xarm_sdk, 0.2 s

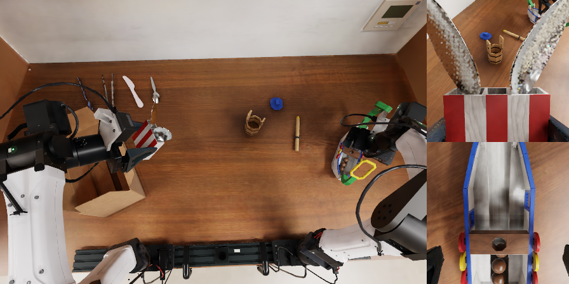R 309 -464 83, 22 -13 -97, -50 -87 0, 93. L 273 178 304, 38 -79 -48, -90 -44 1, 66. Camera 67 31 793, 36 -2 -93, -3 -100 0
right.set_servo_cartesian([308.5, -463.6, 83.2, 179.9, -14.5, -30.0])
right.set_gripper_position(848)
left.set_servo_cartesian([273.3, 177.9, 303.6, 178.4, -61.5, -62.7])
left.set_gripper_position(599)

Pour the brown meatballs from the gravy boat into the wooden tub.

right.set_servo_cartesian([308.7, -461.5, 63.7, 180.3, -13.1, -31.2])
right.set_gripper_position(850)
left.set_servo_cartesian([273.3, 178.0, 303.5, 178.5, -61.4, -62.8])
left.set_gripper_position(546)
